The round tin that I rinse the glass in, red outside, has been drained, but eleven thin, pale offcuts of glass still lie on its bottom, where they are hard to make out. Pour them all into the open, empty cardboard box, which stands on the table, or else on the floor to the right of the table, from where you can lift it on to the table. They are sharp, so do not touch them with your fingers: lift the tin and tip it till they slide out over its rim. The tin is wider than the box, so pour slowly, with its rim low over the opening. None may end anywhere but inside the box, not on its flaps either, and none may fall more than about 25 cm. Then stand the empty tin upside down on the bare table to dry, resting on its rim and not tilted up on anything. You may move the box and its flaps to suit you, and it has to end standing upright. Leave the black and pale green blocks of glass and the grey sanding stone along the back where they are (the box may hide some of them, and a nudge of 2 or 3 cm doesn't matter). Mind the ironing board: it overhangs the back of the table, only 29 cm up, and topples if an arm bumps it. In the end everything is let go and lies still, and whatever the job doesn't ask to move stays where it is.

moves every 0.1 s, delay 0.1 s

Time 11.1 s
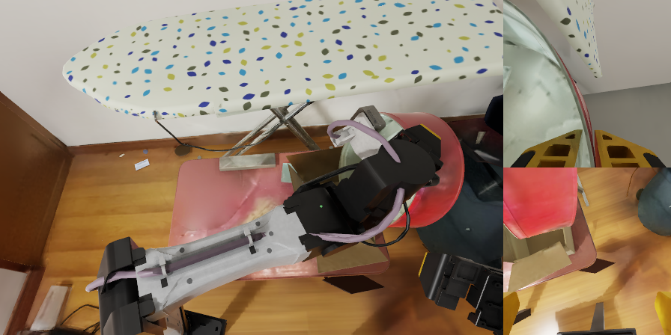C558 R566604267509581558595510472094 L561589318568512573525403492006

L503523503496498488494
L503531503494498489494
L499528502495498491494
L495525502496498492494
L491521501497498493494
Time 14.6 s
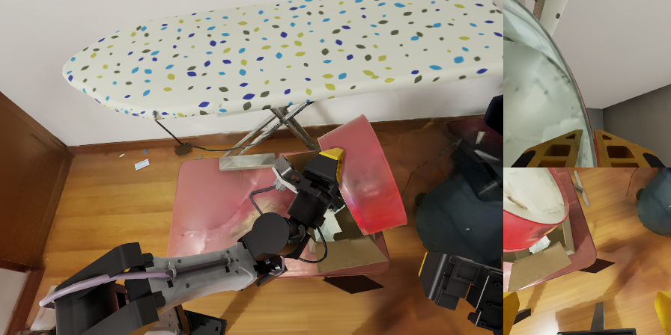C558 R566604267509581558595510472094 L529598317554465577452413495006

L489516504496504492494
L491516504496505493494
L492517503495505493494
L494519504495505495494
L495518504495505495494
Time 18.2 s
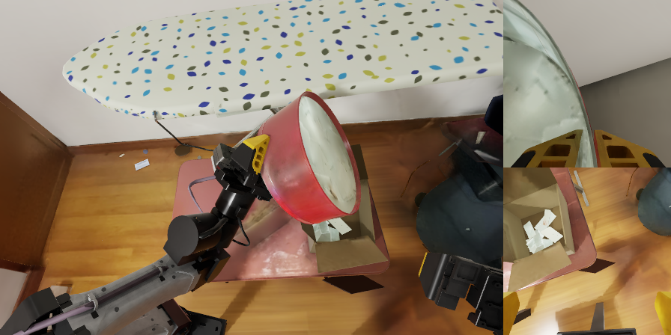C558 R566604267509581558595510472094 L497584316552445565433426490006

L479480479513504506494
L480485478513503508494
L476489477513501510494
L479490481510499507494
L479491478511498508494
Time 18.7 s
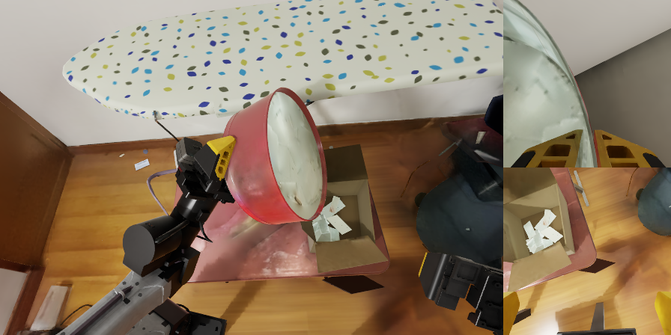C558 R566604267509581558595510472094 L485577311558441556441422479006

L477497479511497511494
L472505481511493514494
L474508480510493515494
L482516485506494516494
L486521490503495516494
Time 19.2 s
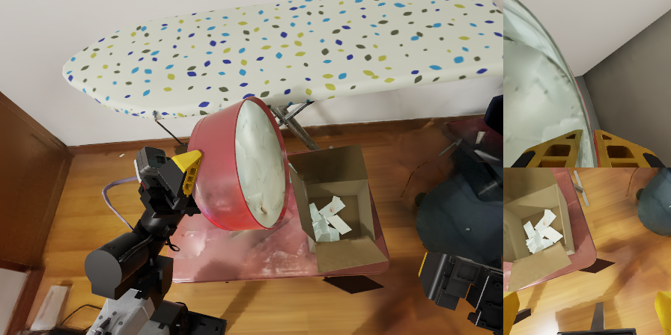C558 R566604267509581558595510472094 L473578305562444555456417466006

L492528499498497514494
L495532506495499512494
L499534514492501510494
L500535521489501509494
L501524516493500506494
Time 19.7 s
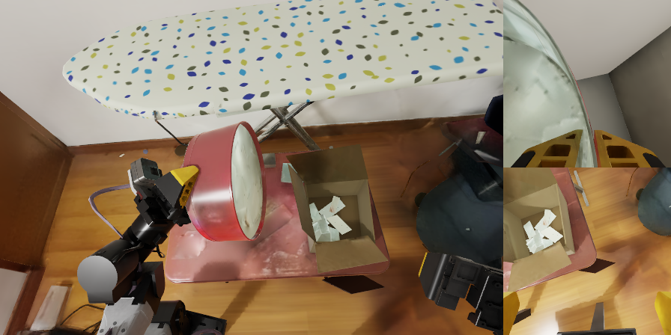C558 R566604267509581558595510472094 L469590306569459560470409472006

L502523516494500505494
L502525519494500505494
L501519516496499504494
L502521518496499503494
L504523520496499503494
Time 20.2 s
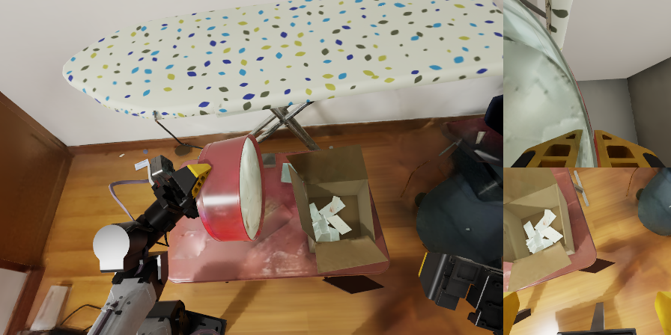C558 R566604267509581558595510472094 L471602314573473562475404488006

L503518516497498502494
L504521518496498502494
L505520519497497502494
L504517518497497502494
L503516518497495502494
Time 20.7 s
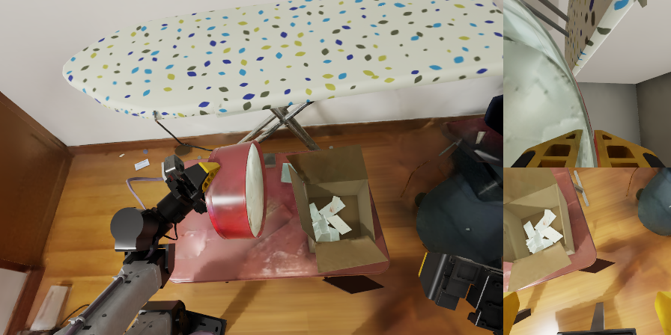C558 R566604267509581558595510472094 L472614322575482564477403499006

L502512517499495501494
L502514519499495501494
L501506515500495501494
L501504512501495501494
L501501511502496501494
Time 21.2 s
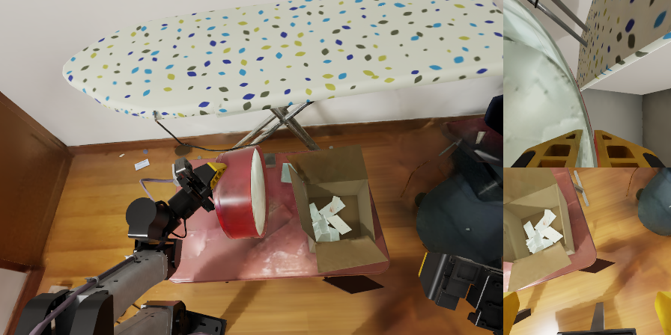C558 R566604267509581558595510472094 L474622327574488566478403507006

L501503512502496501494
L501502511502496501494
L502498509503496501494
L501500509502497501494
L501503510501497501494
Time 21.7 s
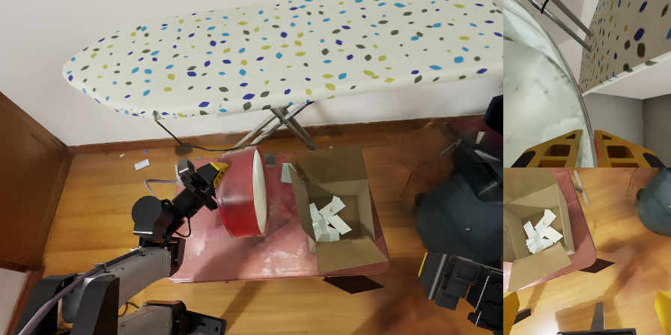C558 R566604267509581558595510472094 L474625329572489568477403508006

L501505510500497502494
L501506509499496502494
L501506508500497502494
L501506508500497502494
L501506507500497502494
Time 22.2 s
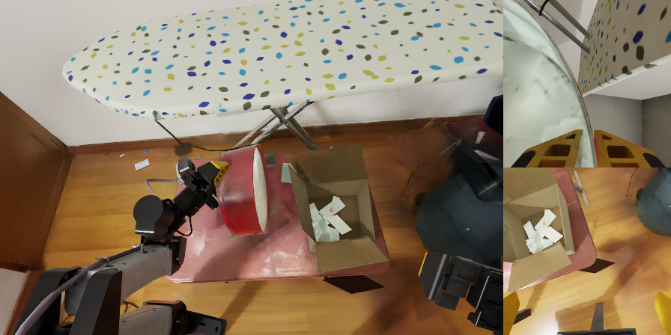C558 R566604267509581558595510472094 L474625330572488569477403507006

L501506506499497503494
L501506506499497503494
L501506506500498503494
L501506505500498503494
L501506505500498503494
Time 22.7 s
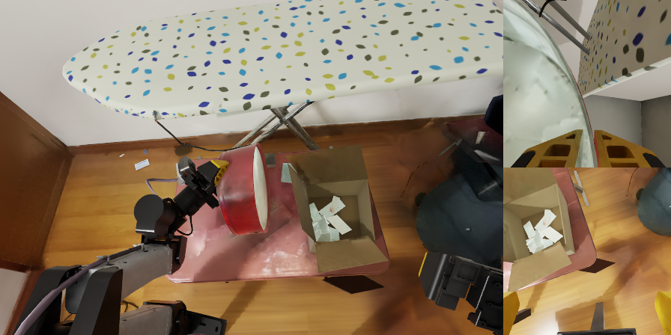C558 R566604267509581558595510472094 L474625330571488569476403508006

L500506504500498503494
L500506504500498502494
L500506504500498502494
L500509505500498502509
L500512504499498502500
L494512504498498503500
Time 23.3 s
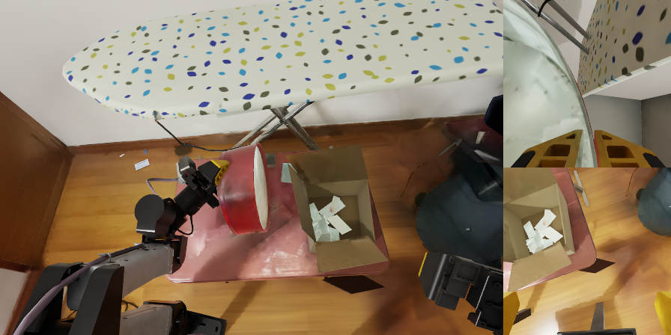C558 R566604267509581558595510472094 L474625330572487569477403506006

L488512503496498504500
L480513501495499505500
L473513500494499505500
L472514497494501506500
L474515493494504506500
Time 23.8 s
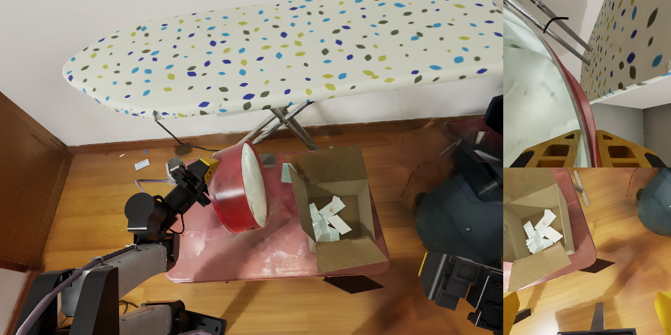C558 R566604267509581558595510472094 L466626333568491573478403509008

L474517490494506506509
L472519490495507507500
L471522489496507507509
L472524489496508508500
L472529490497508508509
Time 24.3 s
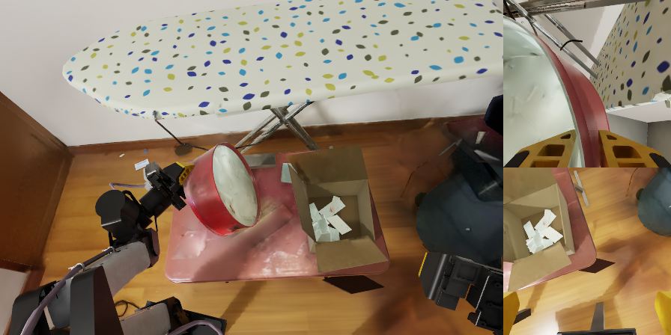C558 R566604267509581558595510472094 L451630333566501575479404519013

L474531489499509509500
L475536490499508508530
L479539490500507508528
L487533492503508507531
L489516498510507510516
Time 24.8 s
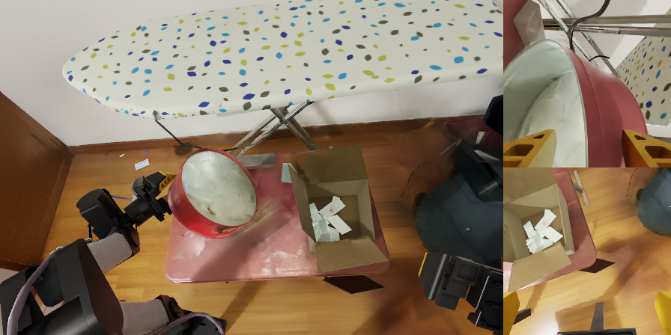C558 R566604267509581558595510472094 L438646330568513572481408535047

L488509503511506510524
L488509503510505508517
L487512502510504507508
L486515499509504506500
L487516498508504505500
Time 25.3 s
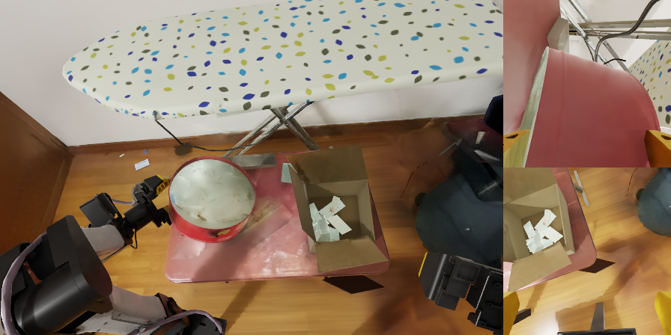C558 R566604267509581558595510472094 L434655329570517569486408537075

L488513499511504506500
L489508501513504508500
L491506501512504507500
L491503501511504510500
L490502501511504512500
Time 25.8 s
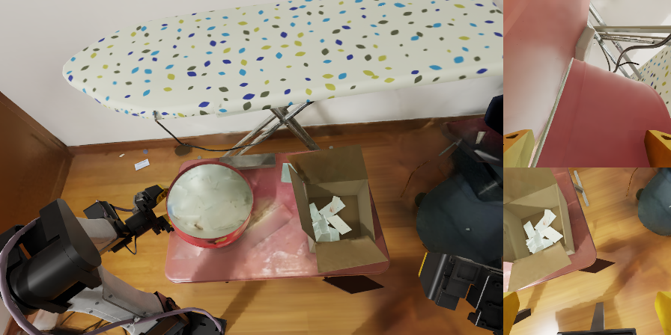C558 R566604267509581558595510472094 L430664327571519567489409539075

L488501501512504515500
L486503502511504518500
L486504501509504520500
L486505501507505522500
L486503501506505522500
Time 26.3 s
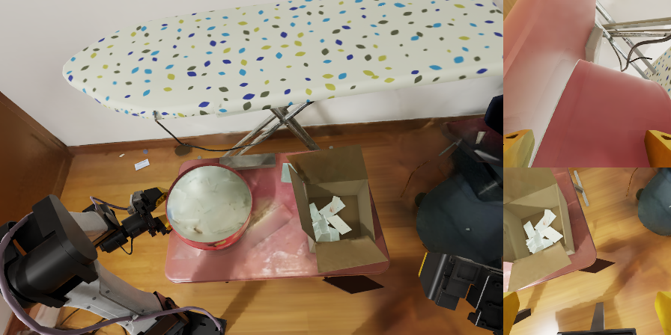C558 R566604267509581558595510472094 L428666326572526564502407536075

L487499502506505522500
L488495502506505521500
L488492501505505521500
L490491503505503516500
L491491504506502512500
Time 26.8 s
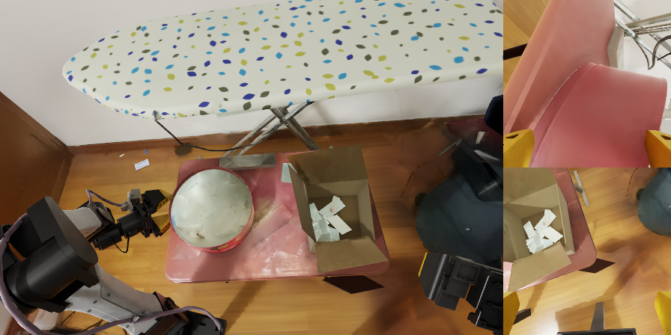C558 R566604267509581558595510472094 L426668324569541560524409535075

L494491504505501507500
L495491504505501505500
L495490505505501504500
L495489505505501504500
L496490505505500503500
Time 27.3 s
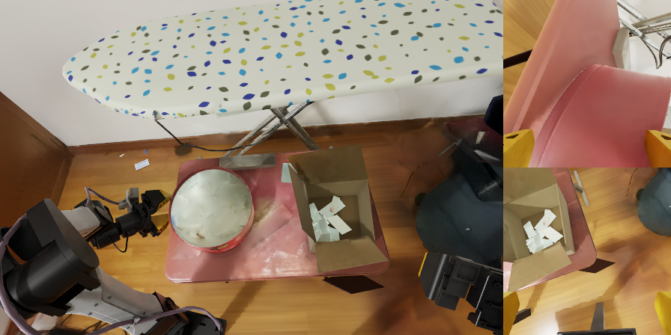C558 R566604267509581558595510472094 L425668324567544559530411534075

L497493503503500502500
L499497501
hold
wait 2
L495492498
L490485496
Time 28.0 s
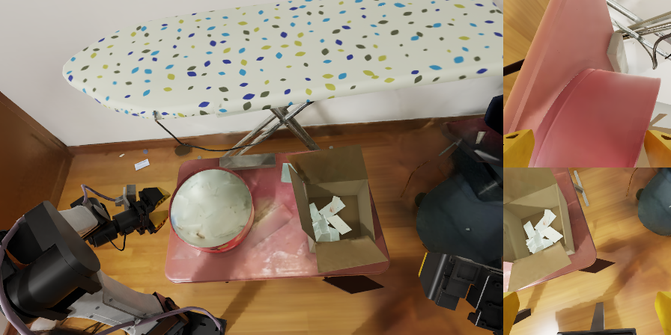C558 R566604267509581558595510472094 L424665325566544560531410531075

L483476495
L479471495504501503500
L478468494505501504500
L477468493506502505500
L480473493506503506500
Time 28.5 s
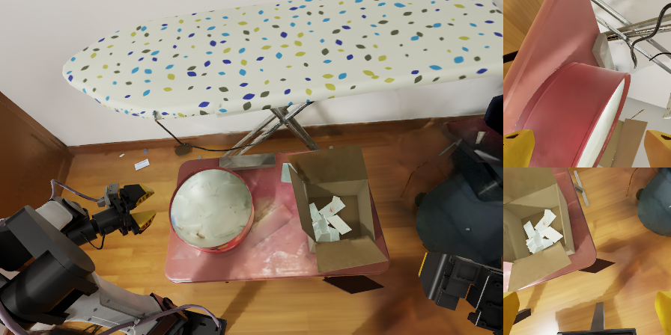C558 R566604267509581558595510472094 L417654322567543560526410536075

L482478494506503507500
L490490496504503506500
L495500498502503504500
L500505499500502502500
L500505499
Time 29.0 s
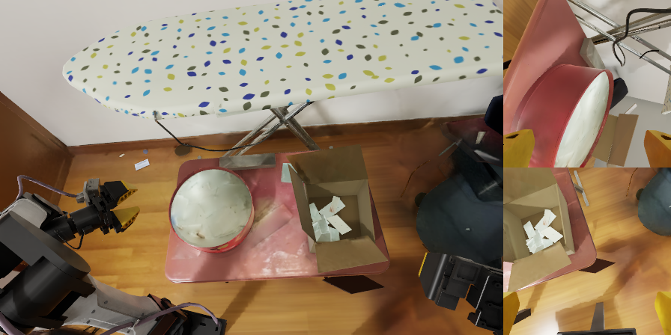C558 R566604267509581558595510472094 L412645320566543562531409529075

L500506499
L500506499
L500505499
L500505499
L500504500
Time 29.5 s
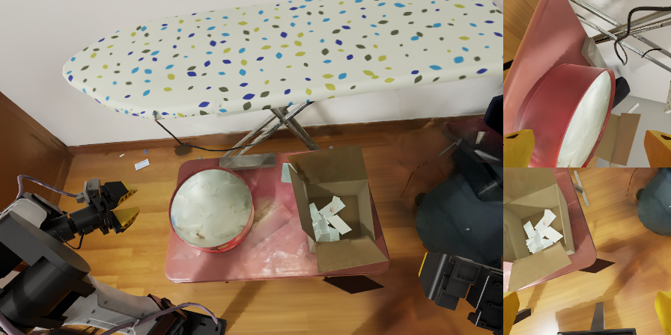C558 R566604267509581558595510472094 L411646320566543561532410529075

L500504500
L501503500
hold
hold
hold
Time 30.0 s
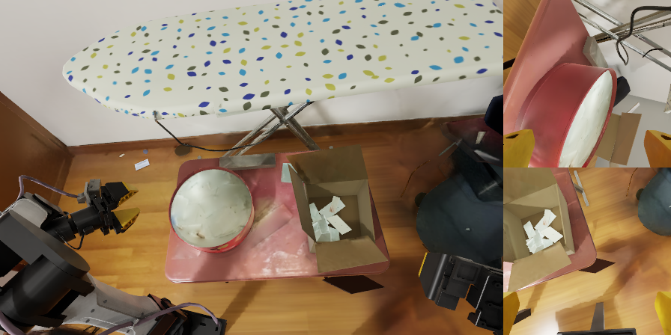C558 R566604267509581558595510472094 L411646320566544561531410530075

hold
hold
hold
hold
hold
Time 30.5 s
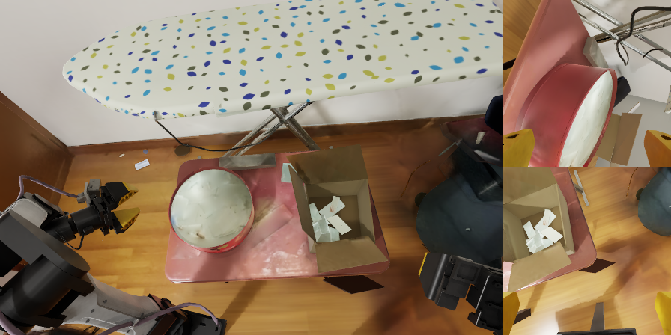C558 R566604267509581558595510472094 L411646320566544561532410530075

hold
hold
hold
hold
hold
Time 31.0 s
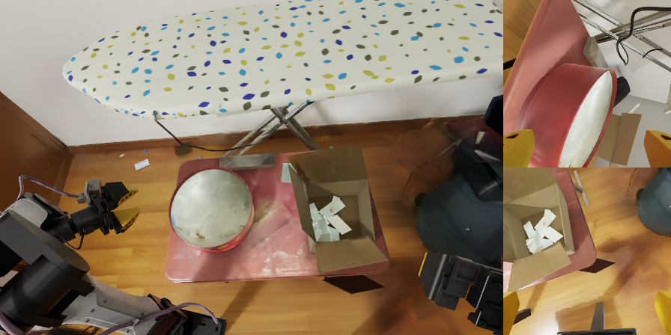C558 R566604267509581558595510472094 L411646320566544561531410530075

done
